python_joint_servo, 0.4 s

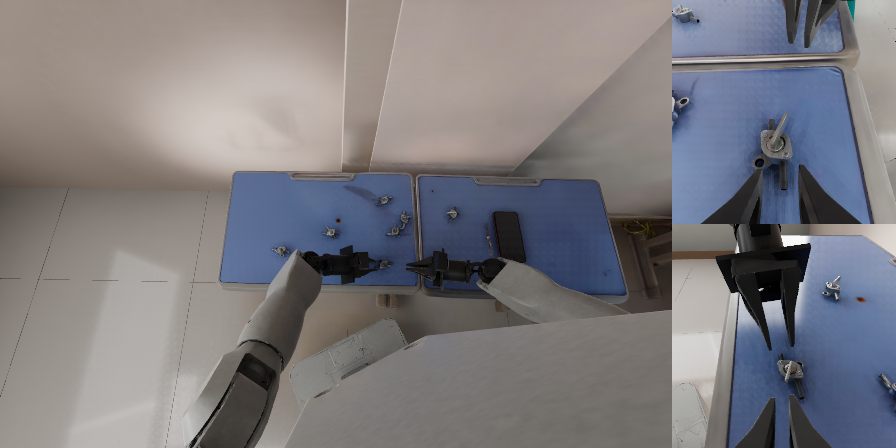R joints 25 -33 17 71 -12 37 36, 273 -251 58, 54 77 -34, 83 -56 3, 9. L joints 19 5 -61 -39 -8 -34 49, 328 -165 20, -31 -84 -45, -92 39 -9, 22. Torso joints -47. Base. Head -26 70. Camera 180 29 975, 31 -15 -94, -43 -90 0
right.servo_j([0.439, -0.571, 0.288, 1.243, -0.207, 0.640, 0.633])
right.gripper.move(0.009)
left.servo_j([0.328, 0.096, -1.069, -0.687, -0.132, -0.595, 0.858])
left.gripper.move(0.022)
torso.move(-0.047)
base.move(0.000, 0.000, 0.000)
head.move(-0.454, 1.225)

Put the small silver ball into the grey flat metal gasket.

right.gripper.move(0.007)
left.servo_j([0.314, 0.206, -1.040, -0.862, -0.091, -0.529, 0.914])
